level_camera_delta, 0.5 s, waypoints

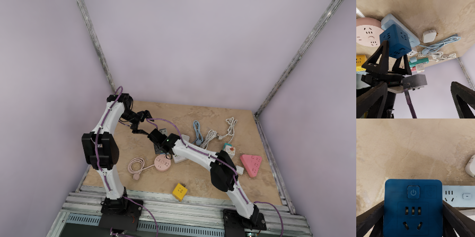R -64 770 417, -14 86 48, 97 1 26, 60. L -141 651 472, 69 72 -1, 25 -24 94, 80. Camera 871, 2 77 64, 100 -3 0

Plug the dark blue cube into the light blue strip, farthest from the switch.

R501513500499500498459 L500500500500500500501
